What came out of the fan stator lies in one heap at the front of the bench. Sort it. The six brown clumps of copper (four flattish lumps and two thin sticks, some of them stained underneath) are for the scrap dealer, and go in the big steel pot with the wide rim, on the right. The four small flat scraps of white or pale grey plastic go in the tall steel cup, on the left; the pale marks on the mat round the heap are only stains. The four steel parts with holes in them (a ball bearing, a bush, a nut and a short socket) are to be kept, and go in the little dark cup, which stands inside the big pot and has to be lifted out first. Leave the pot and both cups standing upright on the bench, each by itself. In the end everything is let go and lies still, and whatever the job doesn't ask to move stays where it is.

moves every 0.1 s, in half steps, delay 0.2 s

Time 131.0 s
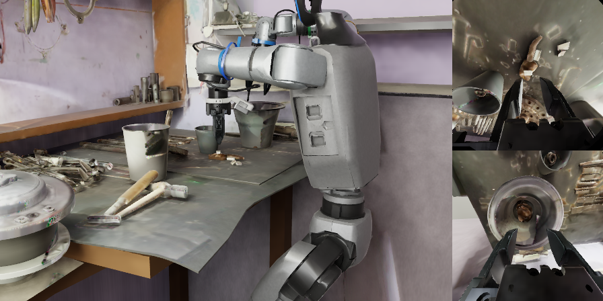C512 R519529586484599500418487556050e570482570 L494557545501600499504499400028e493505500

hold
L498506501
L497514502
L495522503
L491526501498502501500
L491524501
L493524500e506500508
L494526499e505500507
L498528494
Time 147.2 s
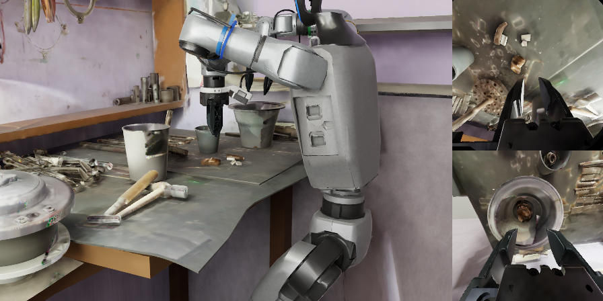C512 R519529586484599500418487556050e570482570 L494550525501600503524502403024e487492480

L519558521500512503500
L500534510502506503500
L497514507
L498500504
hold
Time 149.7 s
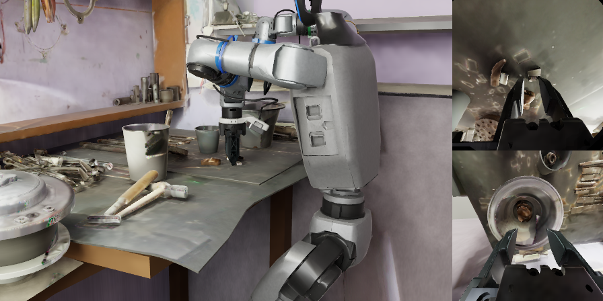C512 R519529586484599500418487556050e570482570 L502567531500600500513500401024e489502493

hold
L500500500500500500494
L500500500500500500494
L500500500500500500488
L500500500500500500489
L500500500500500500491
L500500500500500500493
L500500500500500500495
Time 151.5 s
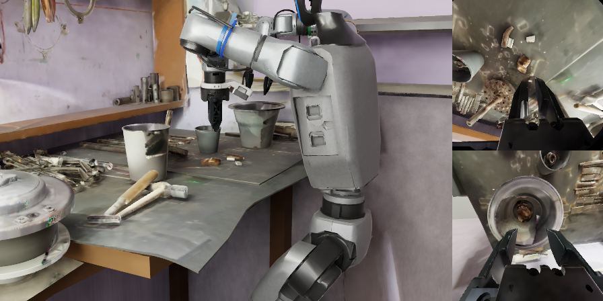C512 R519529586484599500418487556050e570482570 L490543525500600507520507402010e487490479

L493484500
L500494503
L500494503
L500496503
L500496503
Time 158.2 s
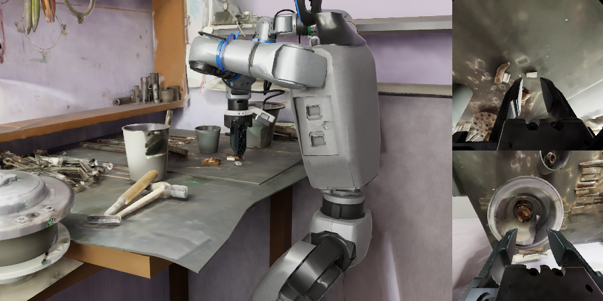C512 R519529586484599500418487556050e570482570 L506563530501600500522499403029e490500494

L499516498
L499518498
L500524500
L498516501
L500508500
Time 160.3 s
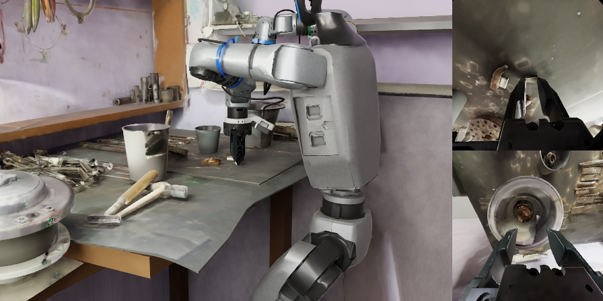C512 R519529586484599500418487556050e570482570 L505567531500600500523500403018e489502494

L499444496499500498504
L478412493506500498500
L463398489510502498500
L447398484512504496500
L444404483513506498500
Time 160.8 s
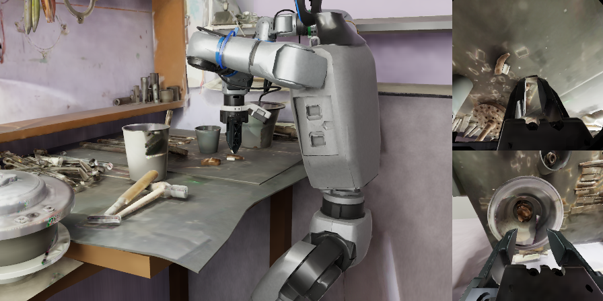C512 R519529586484599500418487556050e570482570 L500555528499600502526502403018e488496489

L446420486513506498500
L455434492512504499500
L476460500507504500500
L489478505506504501500
L497488507
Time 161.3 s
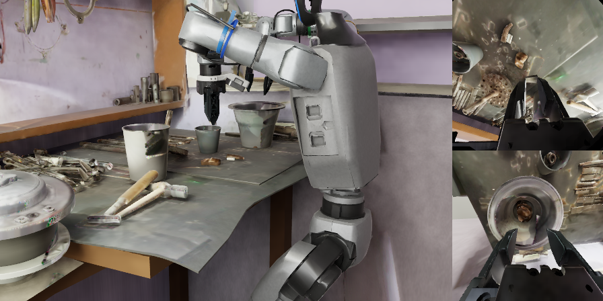C512 R519529586484599500418487556050e570482570 L489540524502600507524506403018e487489476

L497490507
L497490507
L497490507
L498492504
L500494503
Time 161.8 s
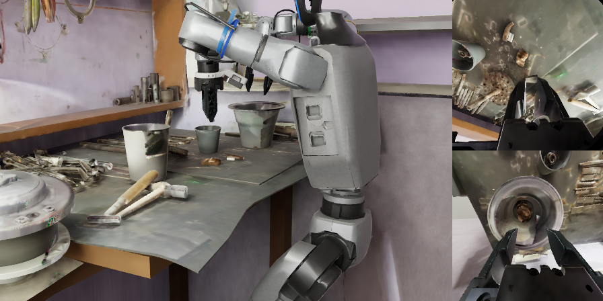C512 R519529586484599500418487556050e570482570 L489539524502600508523507403018e487489475

hold
hold
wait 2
L476494483501490502500
L451488466503480500500
L420480446504468502500
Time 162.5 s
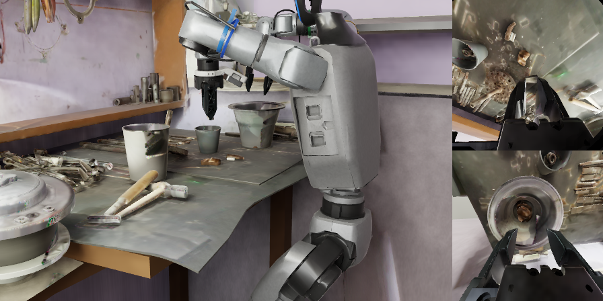C512 R519529586484599500418487556050e570482570 L488538524501600510524509403018e487489473

L405478435503462500500
L394480425500458500500
L392482422497456500500
L403496429493458497500
L414506436490462497500
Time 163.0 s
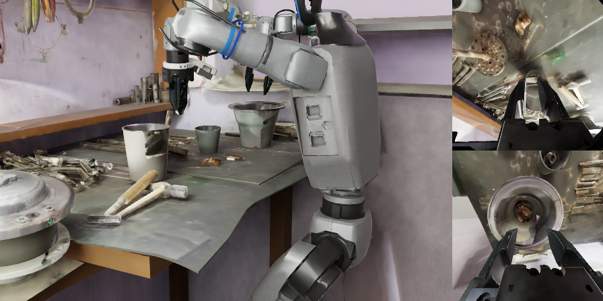C512 R519529586484599500418487556050e570482570 L467533510497599512552512415018e487490464

L446538457489476495500
L469566477489488495500
L490590490489496495500
L495600496489500495500
L498588497490500497500
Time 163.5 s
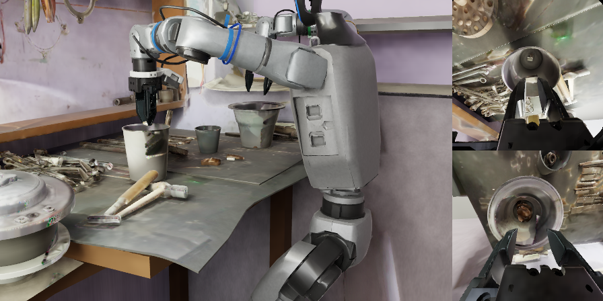C512 R519529586484599500418487556050e570482570 L456542502499600504566504425018e486494464

L499574498492500499500
L498542497
L499520498
L499504498500498500514
L500504497499500498509
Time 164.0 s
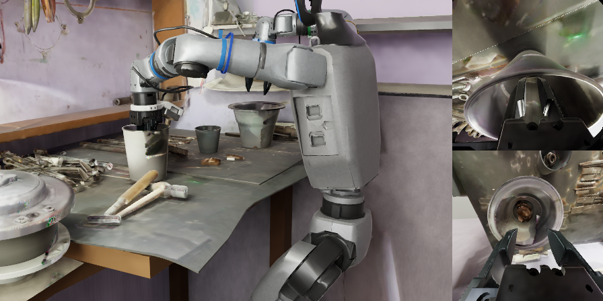C512 R519529586484599500418487556050e570482570 L456556502501600499566499425018e484500467

L500504497
L500504497
L502504499
L502502499
hold
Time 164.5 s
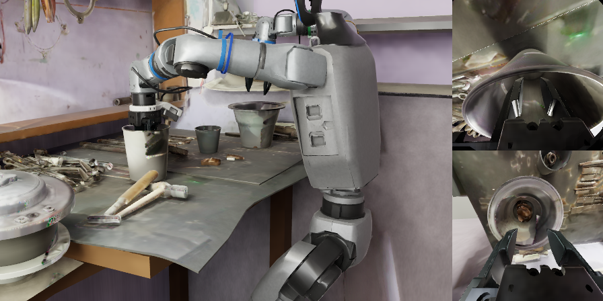C512 R519529586484599500418487556050e570482570 L455556501501600499566499425027e484499467

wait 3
L500470500505500504500
L500438500509500506500
L503402505516500509500
L505384507517500507500
L518404519515494504500
L532434529512488499500
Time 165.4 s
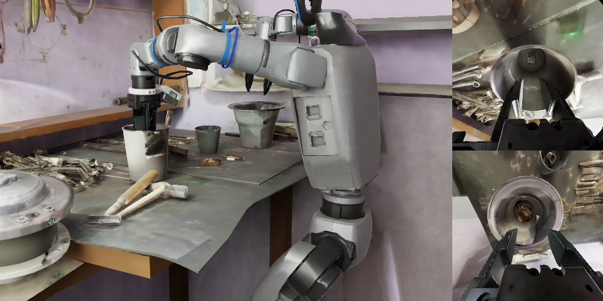C512 R519529586484599500418487556050e570482570 L455541501495600506567508426027e486494464

L564472553509470491500
L587492576508458487500
L603520587509454484500
L602536582509456484500
L598552578510462483500
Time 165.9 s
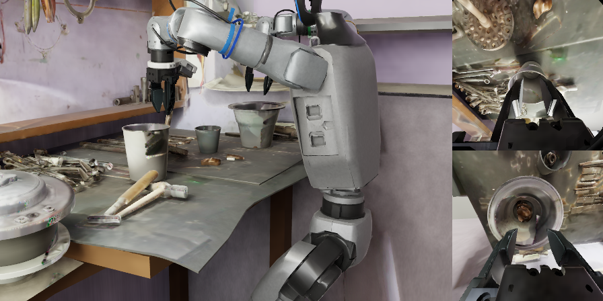C512 R519529586484599500418487556050e570482570 L469534514498599513580509441027e487491468

L594562575513468484500
L590562576516470484500
L588558577517472486500
L579552574518472487500
L565548569518472490500
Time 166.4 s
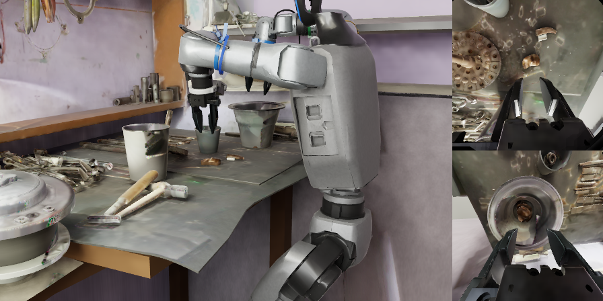C512 R519529586484599500418487556050e570482570 L492551532508598520592500461027e486502483

L544546545514478492500
L526550526513482494500
L505528511509488499500
L504506509507496500500e499502496
L502492506e496488498
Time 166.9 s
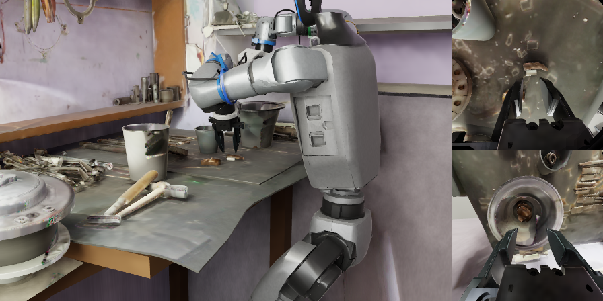C512 R519529586484599500418487556050e570482570 L501563540509595530597498477027e489518492

L504496502
L504500502
hold
hold
hold
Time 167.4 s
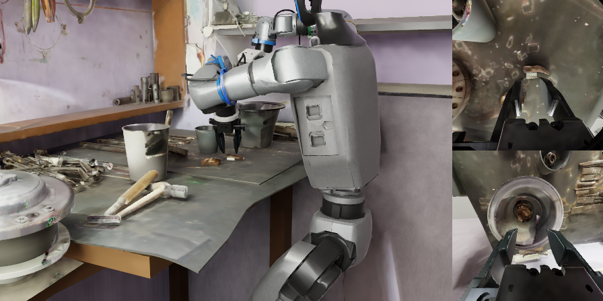C512 R519529586484599500418487556050e570482570 L501563541509594532597498477027e489518491

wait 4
L502502499
L503506500
L503508500
L504510502500498500500
L503512500e496486498
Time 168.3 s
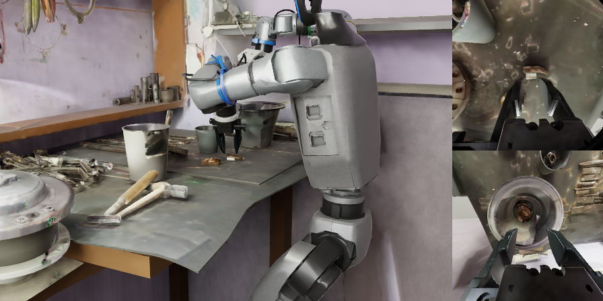C512 R519529586484599500418487556050e570482570 L501563542509594532597499477027e489518491

L504512499e493480497
L503512498
L508516497
L502512499
L500512500
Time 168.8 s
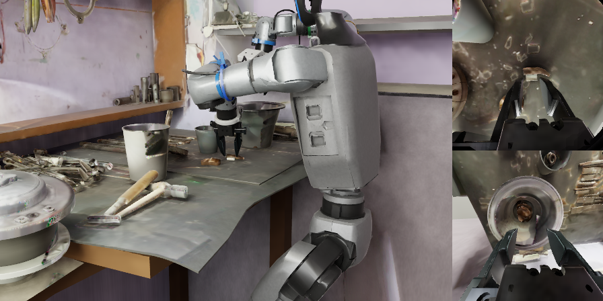C512 R519529586484599500418487556050e570482570 L501565542507594533597500477027e488516491

L500512500e497488500
L500512500e497488500
L503514498
L503514498
L502512499
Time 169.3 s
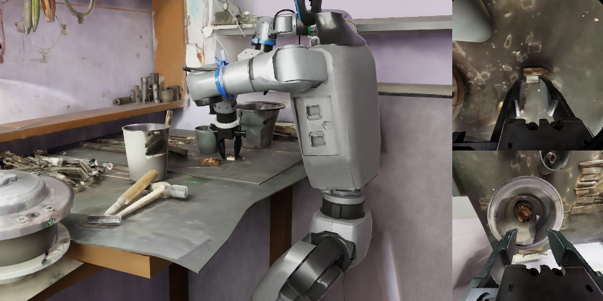C512 R519529586484599500418487556050e570482570 L501567542507594533597500477027e488515491

L499512496
L500500500500500500500
hold
hold
hold
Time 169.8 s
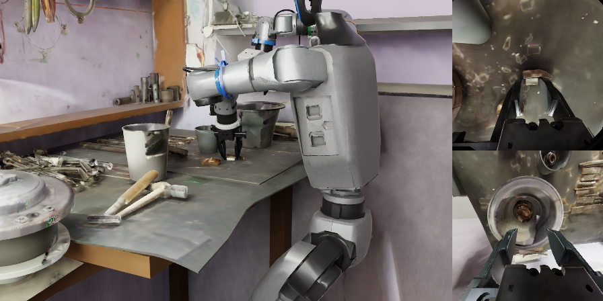C512 R519529586484599500418487556050e570482570 L501567543508594534597500477027e488515491

L502502499500500500494
L500502500500500500494
L500502500500500500488
L500502500499500498488
L500502500499500498489
L497500500500498500494
L500500500500500500494
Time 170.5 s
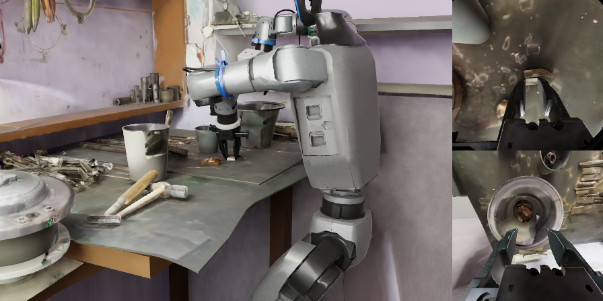C512 R519529586484599500418487556050e570482570 L502567542508594534597500477019e488515491

L500472497500500500494
L496442498498502501504
L483410480490514502500
L470400460480526507500
L450406442472536515500
